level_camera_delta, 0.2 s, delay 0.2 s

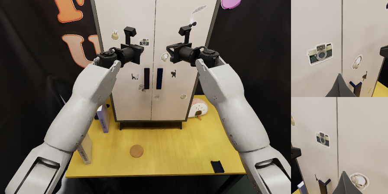R 108 255 663, -60 8 80, 80 0 60, 0. L -14 258 661, 58 8 81, 81 1 -58, 0. Base. Camera 975, 0 64 77, 100 0 0

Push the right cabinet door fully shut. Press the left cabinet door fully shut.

R501501501500500500500 L499504501499500500500 B500500500
